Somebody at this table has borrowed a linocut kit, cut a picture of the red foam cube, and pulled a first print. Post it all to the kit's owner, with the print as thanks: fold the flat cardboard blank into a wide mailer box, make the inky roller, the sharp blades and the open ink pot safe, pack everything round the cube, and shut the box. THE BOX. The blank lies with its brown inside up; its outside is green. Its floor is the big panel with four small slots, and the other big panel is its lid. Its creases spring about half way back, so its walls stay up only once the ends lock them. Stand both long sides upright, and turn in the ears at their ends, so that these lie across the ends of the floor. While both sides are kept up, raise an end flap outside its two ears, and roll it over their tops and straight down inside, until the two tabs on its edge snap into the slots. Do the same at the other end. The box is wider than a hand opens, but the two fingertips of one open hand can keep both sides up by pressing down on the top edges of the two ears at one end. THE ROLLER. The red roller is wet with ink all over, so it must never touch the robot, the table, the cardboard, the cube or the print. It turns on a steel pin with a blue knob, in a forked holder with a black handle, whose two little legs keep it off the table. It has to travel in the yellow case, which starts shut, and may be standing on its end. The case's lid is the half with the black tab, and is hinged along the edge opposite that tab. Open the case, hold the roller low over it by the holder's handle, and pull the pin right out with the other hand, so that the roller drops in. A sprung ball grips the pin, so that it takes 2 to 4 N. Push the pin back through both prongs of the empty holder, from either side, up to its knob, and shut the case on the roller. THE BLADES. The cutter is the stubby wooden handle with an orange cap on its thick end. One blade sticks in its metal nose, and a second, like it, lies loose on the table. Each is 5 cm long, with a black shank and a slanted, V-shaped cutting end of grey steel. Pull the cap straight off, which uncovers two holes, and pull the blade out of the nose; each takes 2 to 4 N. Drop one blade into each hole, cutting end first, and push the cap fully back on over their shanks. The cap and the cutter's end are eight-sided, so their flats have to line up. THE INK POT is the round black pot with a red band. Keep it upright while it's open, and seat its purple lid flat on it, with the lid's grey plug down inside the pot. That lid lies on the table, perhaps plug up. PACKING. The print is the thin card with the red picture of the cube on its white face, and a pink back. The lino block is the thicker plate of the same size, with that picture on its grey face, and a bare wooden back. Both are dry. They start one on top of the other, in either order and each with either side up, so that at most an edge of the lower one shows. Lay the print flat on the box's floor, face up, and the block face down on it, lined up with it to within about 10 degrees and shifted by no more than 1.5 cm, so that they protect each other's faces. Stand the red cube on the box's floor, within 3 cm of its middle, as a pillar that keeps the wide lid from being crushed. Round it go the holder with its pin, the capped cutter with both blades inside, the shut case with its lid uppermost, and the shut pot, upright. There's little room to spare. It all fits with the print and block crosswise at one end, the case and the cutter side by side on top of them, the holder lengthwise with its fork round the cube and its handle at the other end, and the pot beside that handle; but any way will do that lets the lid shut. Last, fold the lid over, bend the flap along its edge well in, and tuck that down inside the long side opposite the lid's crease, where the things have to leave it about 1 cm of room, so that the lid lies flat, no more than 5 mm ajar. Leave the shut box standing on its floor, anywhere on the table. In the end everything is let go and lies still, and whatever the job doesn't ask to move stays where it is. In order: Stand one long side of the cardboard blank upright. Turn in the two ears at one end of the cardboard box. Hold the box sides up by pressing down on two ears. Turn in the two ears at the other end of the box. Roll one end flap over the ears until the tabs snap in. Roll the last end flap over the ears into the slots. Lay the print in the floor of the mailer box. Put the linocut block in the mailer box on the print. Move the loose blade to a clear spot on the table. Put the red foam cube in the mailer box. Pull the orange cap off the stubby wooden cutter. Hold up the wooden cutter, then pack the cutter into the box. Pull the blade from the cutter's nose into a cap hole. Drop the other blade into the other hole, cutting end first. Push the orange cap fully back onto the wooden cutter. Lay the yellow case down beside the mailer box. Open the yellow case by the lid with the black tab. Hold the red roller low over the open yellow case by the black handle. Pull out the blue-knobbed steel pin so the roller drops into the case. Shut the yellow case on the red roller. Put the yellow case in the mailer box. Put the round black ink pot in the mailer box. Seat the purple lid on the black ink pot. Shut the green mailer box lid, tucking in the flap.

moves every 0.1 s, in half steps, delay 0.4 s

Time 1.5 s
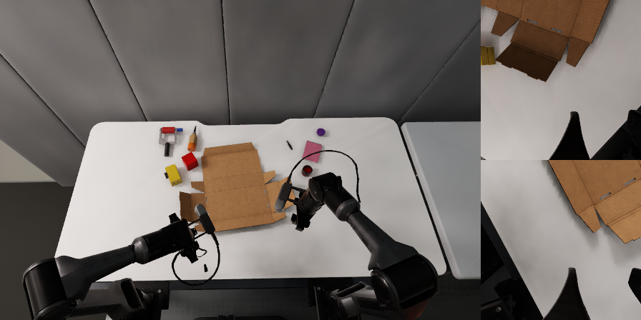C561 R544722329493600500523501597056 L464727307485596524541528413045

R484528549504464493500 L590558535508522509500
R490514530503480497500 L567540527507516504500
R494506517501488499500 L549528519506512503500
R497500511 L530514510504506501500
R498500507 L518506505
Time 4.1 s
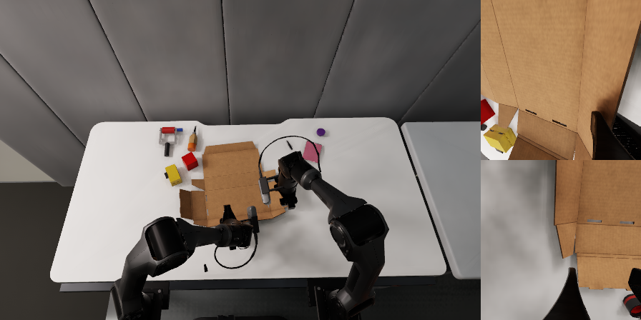C561 R538732344501600499483501599056 L485749326477587543515547413004

L492506494
L490504501479498498499
L490500507462498495499
L491500508449498493499
L493500510445498492499
L493502510445500492499
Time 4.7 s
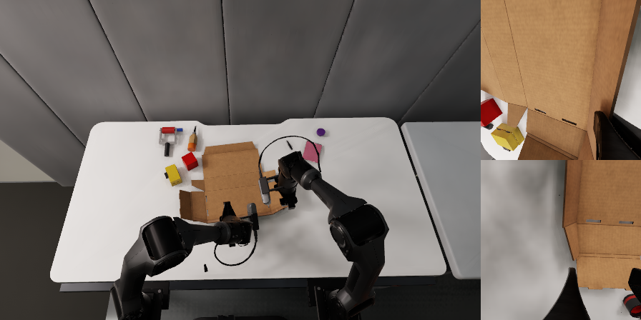C561 R538732344501600499483501599056 L485749326477588541514545412003

L491504508444500493499
L491506503460502497499
L494506497477502500499
L493508493491502503499
L493508493496500504499
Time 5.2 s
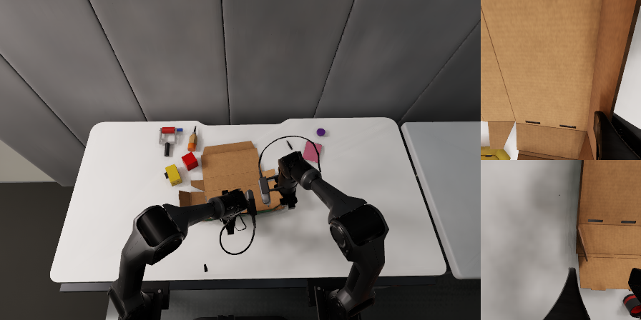C561 R538732344501600499483501599056 L485747330484599504517507402003

L494508494
L494508494
L494508494
L494506494
L494506494
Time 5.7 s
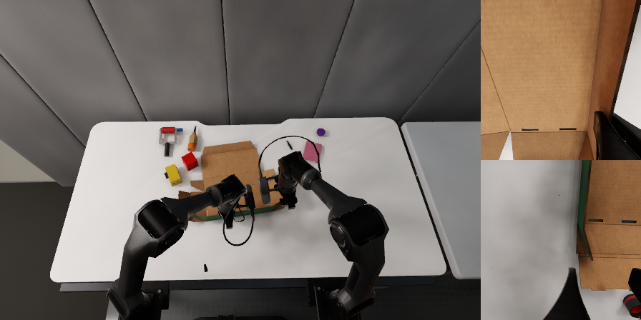C561 R538732344501600499483501599056 L484747330484599500517502401003

L494506494
L494506494
L496506496
L496504496
L496504496
L496504496
L496504496
L496504496
L496504496
L496504496
L496504496
L496504496
R496526510503502500500 L496504496
R493554521 L496504496
R491576522 L496504496
R493588518 L496504496
R491560522 L496504496
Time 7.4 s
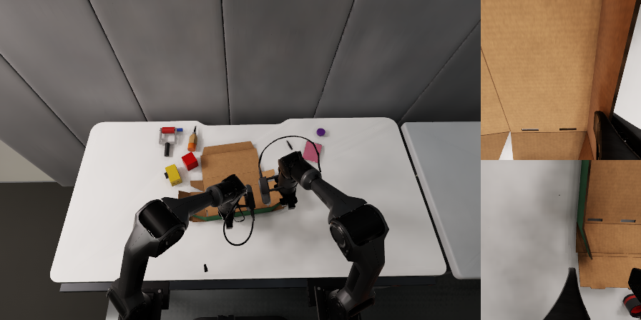C561 R538733345501600500483500599056 L484747330484599499517502401003

R490530527 L497504497
R484506529 L496504496
R478496532 L496504496
R484496518 L496504496
R491496506 L496504496
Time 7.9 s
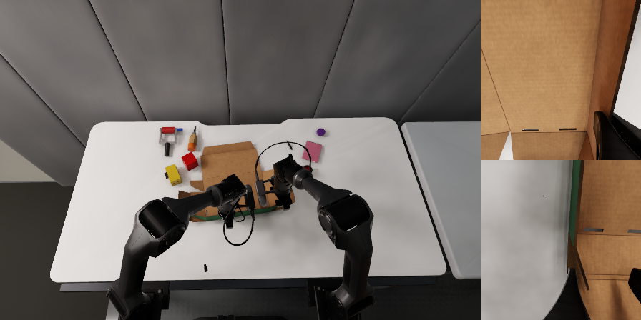C561 R535746350501600501483500598056 L484747330484599499517502401003

R503474511498502507460 L497504497
R510452521497502514460 L496504496
R516458554495500530467 L497504497
R523472578494500542486 L497504497
R524488591491500551500 L497504497
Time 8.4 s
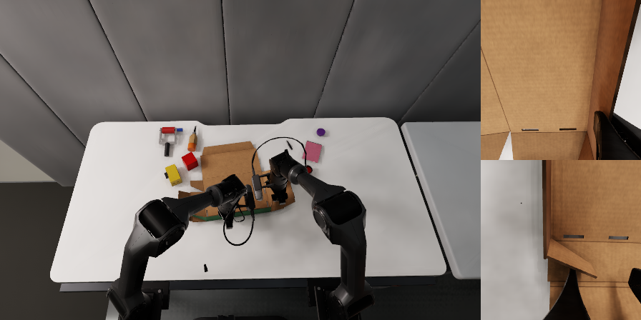C561 R533745355500600501483499598032 L484747330484599499517502401003

R523502589488498554500 L497504497
R518514580488498551500 L497504497
R514522572491496548500 L497504497
R505552543492498532500 L497504497
R498576516494498517500 L497504497
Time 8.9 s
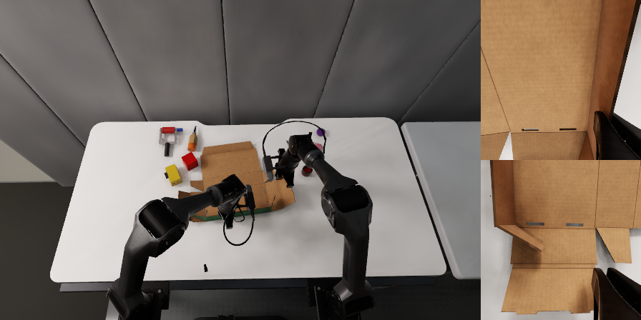C561 R538741371474597499484497599007 L484747330484599499517502401003

R480558497494498508500 L497504497
R462528495 L497504497
R456492492 L497504497
R455472491 L497504497
R465462487 L497504497
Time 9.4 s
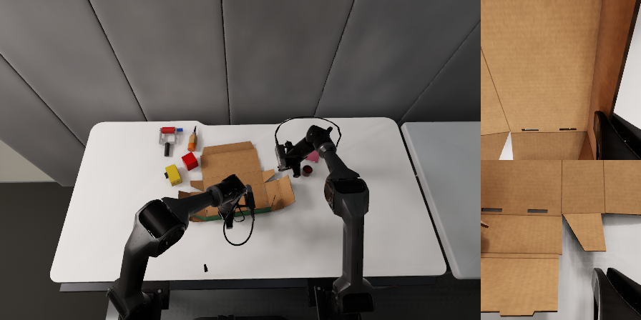C561 R539754380456590493484500599007 L484747330484599499517502401003

R471456484 L497504497
R478466488 L497504497
R485478493 L497504497
R490488496 L497504497
R492490494 L497504497
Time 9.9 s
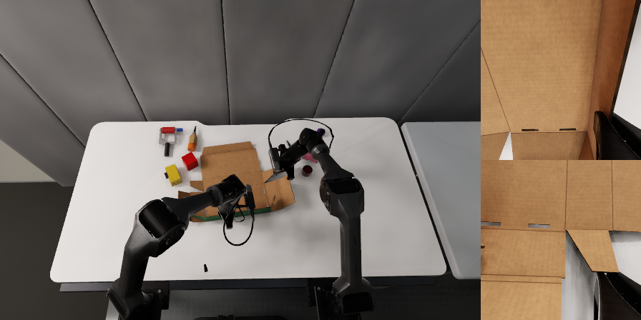C561 R534751378456590493482499598007 L484747330483599499517502401003

R493490496 L497504497
R493490496 L497504497
R493492498 L497504497
R493494498 L497504497
R496498499 L497504497
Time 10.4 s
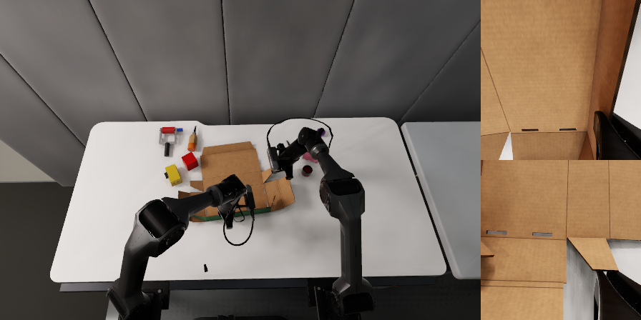C561 R533749378456589493482499598007 L484747330483599499517502401003

L497504497
L497504497
L497504497
L497504497
R508490503503500483538 L497504497
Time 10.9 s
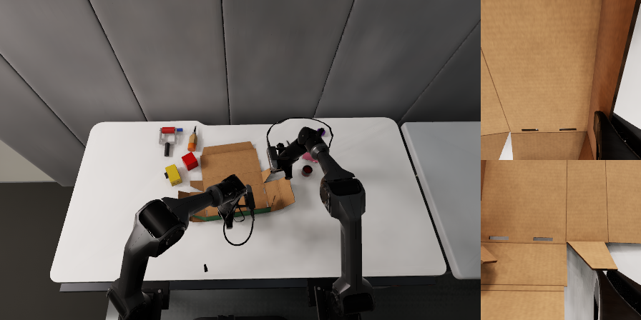C561 R532748378455589493483499599007 L484747330483599499517502401003

R517480503506502463538 L497504497
R523472506508502451524 L497504497
R530466510511502445506 L497504497
R513478504508502462500 L497504497
R496492496503500477500 L497504497
R482502493500500492500 L497504497
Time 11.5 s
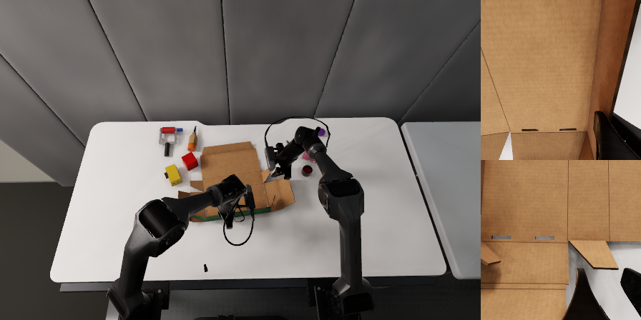C561 R533746377468594496484499599044 L484747330483599499517502401003

R473506492 L497504497
R485504495 L497504497
R496504501 L497504497
R506506492499502490500 L497504497
R510506482496502484500 L497504497
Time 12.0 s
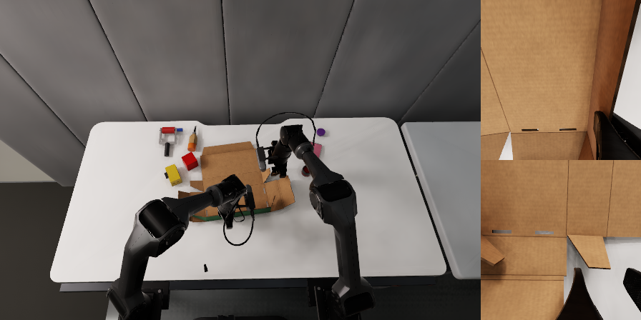C561 R530744376482598498484499599045 L484747330483599499517502401003

R513502473496504484500 L497504497
R513492471495504486500 L497504497
R513484471497506489500 L497504497
R513484471496506490500 L497504497
R513486468496506490500 L497504497
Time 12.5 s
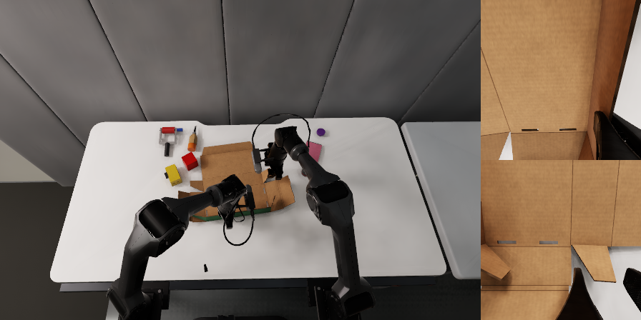C561 R529744374486599497485501599045 L484747330483599499517502401003

R513490468496506490500 L497504497
R515492466497508489500 L497504497
R515494466496508487500 L497504497
R513498468497506489500 L497504497
R512502469497506491500 L497504497
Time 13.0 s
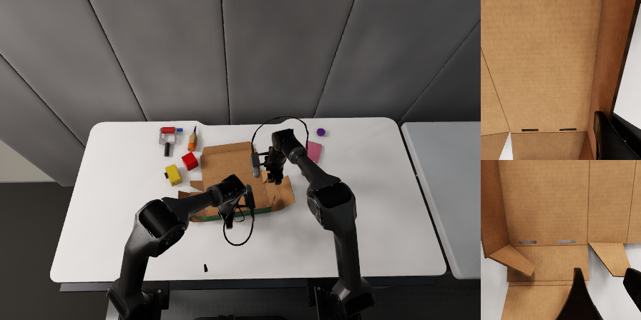C561 R529741368491599496490503599045 L484747330483599499517502401003

R513506468499506493500 L497504497
R512510472501506496500 L497504497
R510512476503506497500 L497504497
R510516479503506497500 L497504497
R509516486511504497500 L497504497
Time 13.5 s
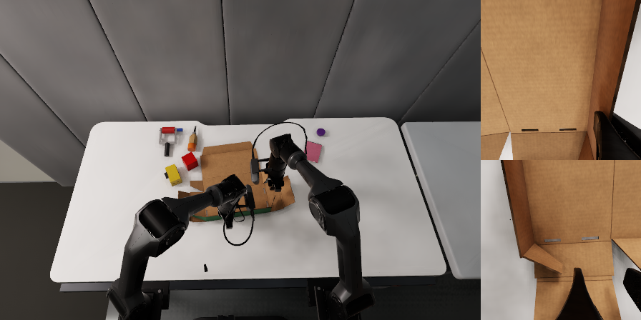C561 R531740359496600492495508600045 L484747330483599499517502401003

R506516492520502498500 L497504497
R504510501517500497500 L497504497
R503504509511500497500 L497504497
R504500510507500499500 L497504497
R506500509 L497504497
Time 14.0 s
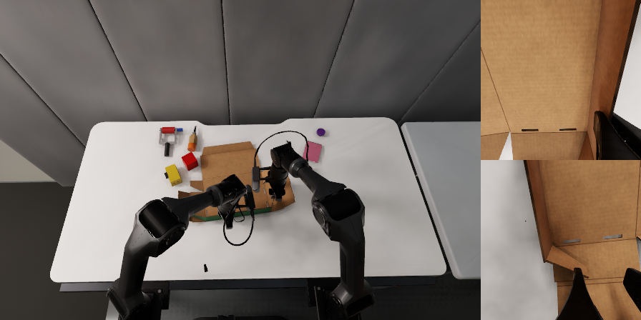C561 R532743353496600495500505600045 L484747330483599499517502401003

R507500507 L497502497
R507502507 L497504497
R506502506 L497504497
R504500504 L497504497
L497504497
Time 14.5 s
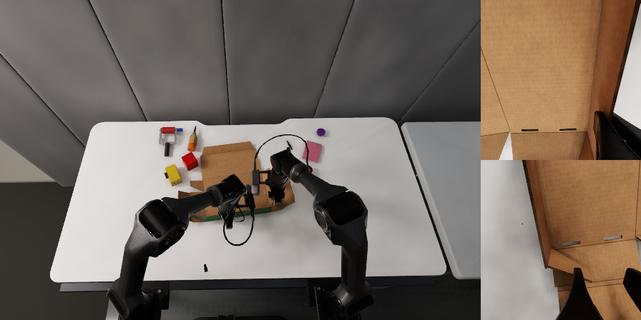C561 R532744353496600499500501600045 L484747330483599499517502401003

L497504497
L497504497
L497502497
L497504497
R498486513500496503500 L497504497
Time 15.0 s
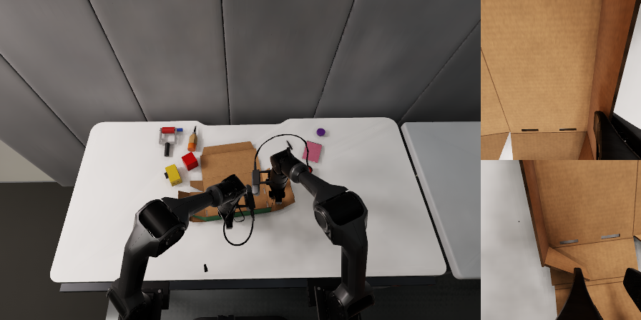C561 R532744354497600500500500600045 L484747330483599499517502401003

R497472525500494506500 L497504497
R496474548500490511500 L497504497
R496486559497486514500 L497504497
R496498565495484515500 L497504497
R496502565495484515500 L497504497
R495502564495484515500 L497504497
R495504564495484515500 L497504497
R489526538493488504500 L497504497
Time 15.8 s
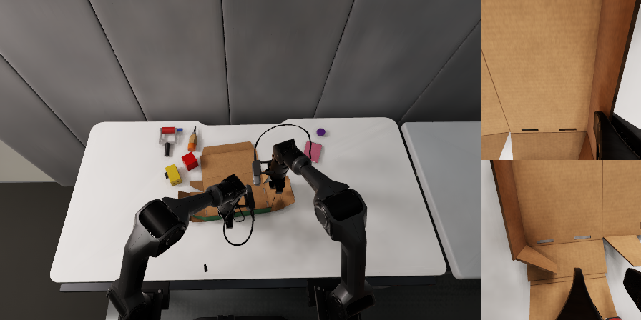C561 R531740365490599503493496600045 L484747330483599499517502401003

R490550513489492491500 L497504497
R492544494489496491500 L497504497
R496528490492498494500 L497504497
R499508482493500493500 L497502497
R500498475493502490500 L497504497
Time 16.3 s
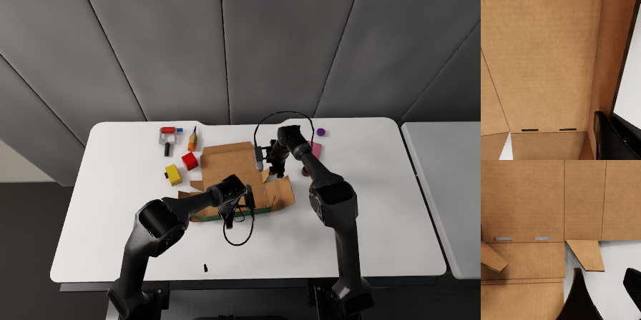C561 R529744377485599500485497599045 L484747330483599499517502401003

R502490468494504491500 L497504497
R505482465494504494500 L497504497
R506476466494506497500 L497504497
R506476466497506497500 L497504497
R506482463496504496500 L499502499
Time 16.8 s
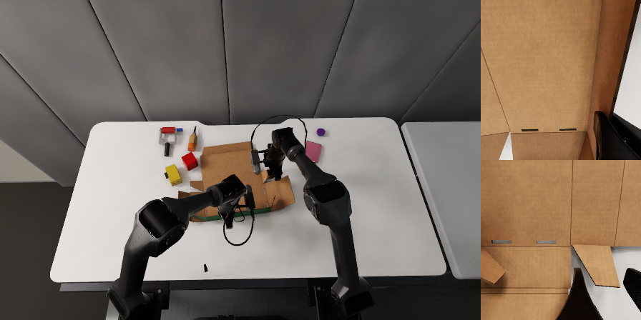C561 R529746374490599497486501599045 L484747330483599499517502401003

R508486462494504494500 L499504499
R506490461493504493500 L499504499
R508492456492506491500 L497504497
R509498455492506491500 L497502497
R508502453492506491500 L499502499
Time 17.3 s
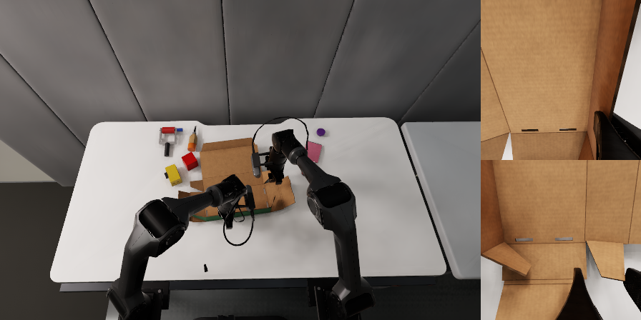C561 R530742369492600497489502599045 L484747330483599499516501401003

R508508453493506493500 L499504499
R506512455493504496500 L499504499
R506514463494502497500 L497504497
R505516468493502498500 L499504499
R503518469493502498500 L499504499
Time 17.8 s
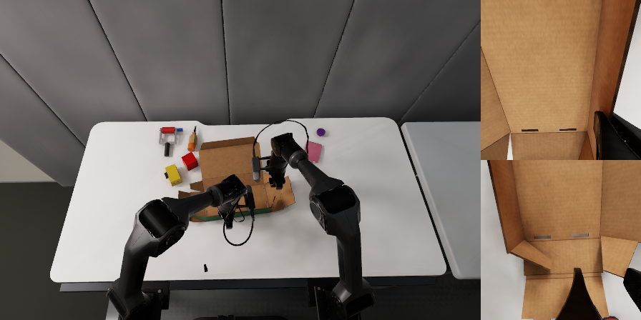C561 R532740362496600496494503600045 L484747330483599499516501401003

R503520469492504497500 L499502499
R502520470492504497500 L499502499
R500524472500502497500 L499504499
R499528473509500497500 L497504497
R500526477507500499500 L499504499
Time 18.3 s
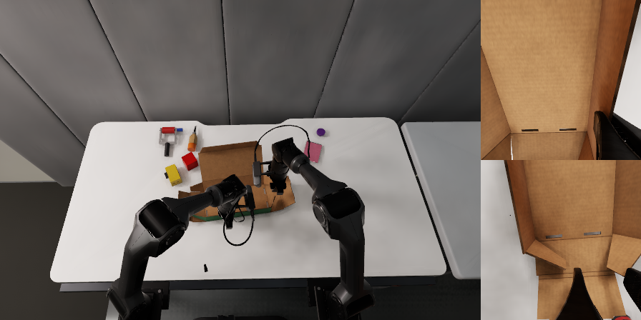C561 R532740359496600497496503600045 L484747330483599499516501401003

R497520486 L499504499
R497514491 L497504497
R497512491 L499504499
R496512490 L499504499
R496512490 L499504499
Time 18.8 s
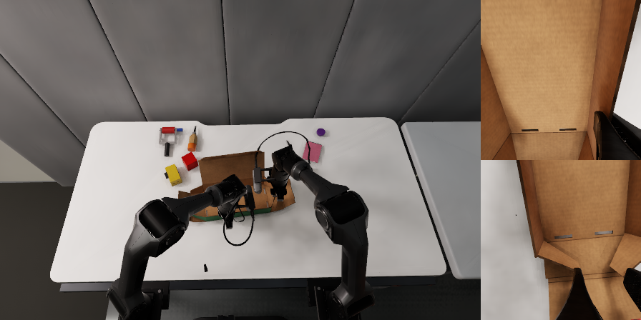C561 R533742355497600501497499600045 L484747330483599499516501401003

R497512491 L497504497
R499510493 L497504497
R499508496 L499504499
R497506497 L499504499
R499506499 L497504497
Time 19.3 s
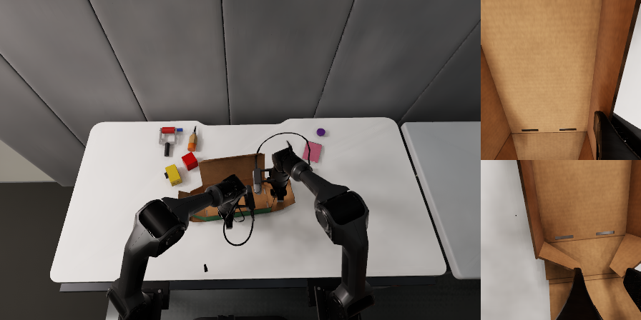C561 R533743355497600501497499600045 L484747330483599499516501401003

R500504500 L499502499
L499504499
L499504499
L499504499
L499502499
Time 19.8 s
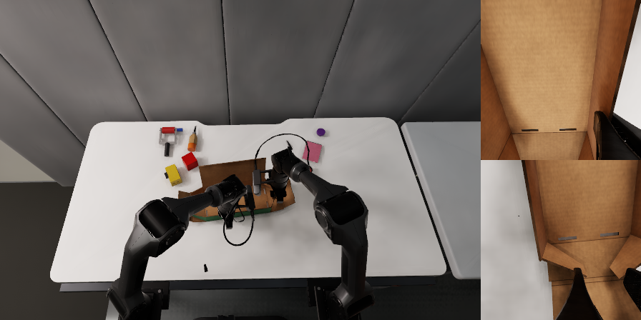C561 R533743354498600500496500600045 L484747330483599499516501401003

L499502499
L499504499
L497504497
L499502499
L499504499
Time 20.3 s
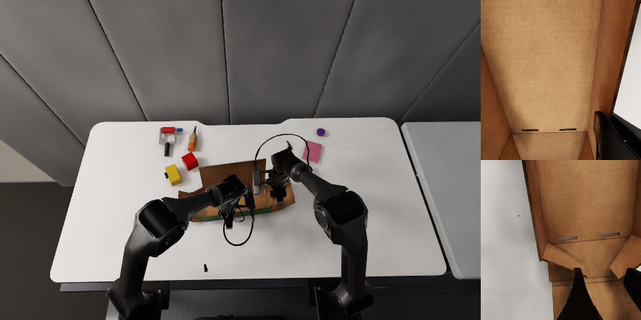C561 R533744354498600500496500600045 L484747330483599499516501401003

L497504497
L497504497500500500529
L499504499500500500529
L501498504501500499519
L510480516506500494500
L511478517507500493500
L512480516507500493500
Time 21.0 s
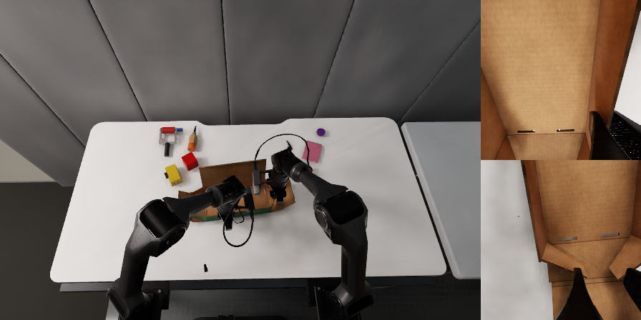C561 R533744354497600500496500600045 L482751327480598495517498401029

L511484512506500494500
L508460509
L504436504
L474438511506502492540
L446454516507504485540
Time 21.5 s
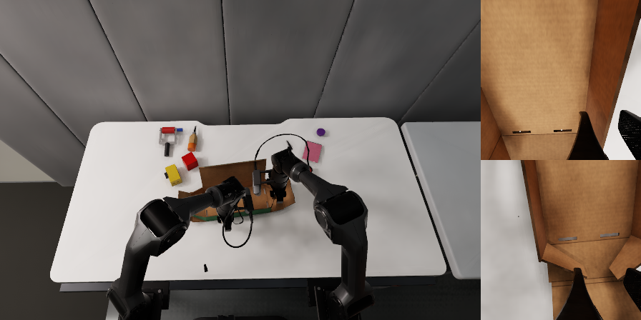C561 R533744354497600500496500600045 L483749328482598497517500402030

L440480516507504485540
L435500522509504480536
L435508524512504478523
L435512524512506478508
L453510518509506483500
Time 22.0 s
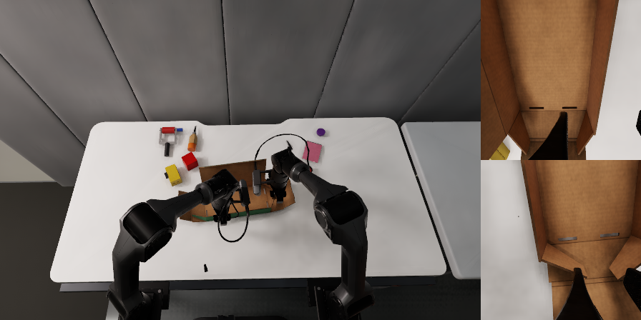C561 R533744354497600500496500600045 L477738332489599501518503402076

L462508515509504486500
L466508511507504487500
L466508511507504487500
L470508509506504489500
L476508507504504490500
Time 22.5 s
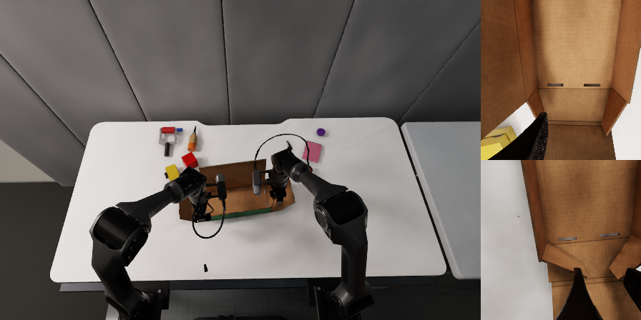C561 R533744354497600500496500600045 L465739336502600508517507402099

L482506504504504493500
L483506503503502494500
L483506503503502494500
L483508503
L484508501503502494500
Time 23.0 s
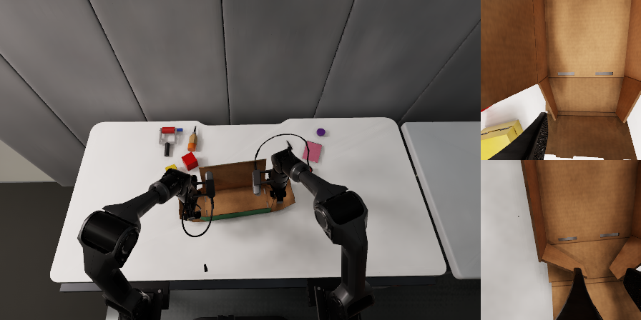C561 R533744354497600500496500600045 L459740339510599512517510402099

L490506498
L497506497
L499506496
L499506496
L499506496
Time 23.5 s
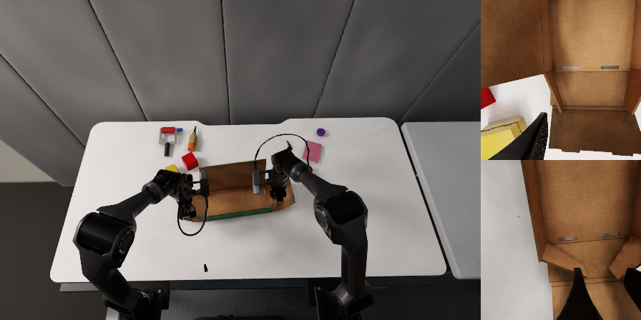C561 R533744354497600500496500600045 L457740340514598513517511402099

L499506496
L500506497
L500504497
hold
hold
